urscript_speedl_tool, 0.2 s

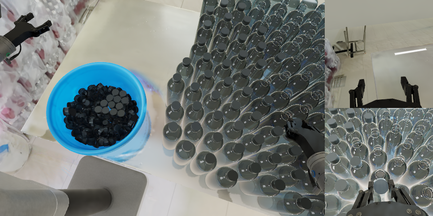R 353 535 161, 16 62 77, 98 0 -20, 29. L -442 568 556, 42 21 88, 90 0 -43, 72. Camera 799, -1 93 36, 100 1 0

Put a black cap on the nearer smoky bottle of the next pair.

speedl(in_tool([0.002, 0.001, 0.017, 0.00, 0.00, 0.00]), a=5) # right
rq_move(205) # right
speedl(in_tool([0.000, 0.000, 0.000, 0.00, 0.00, 0.00]), a=5) # left
rq_move(0) # left
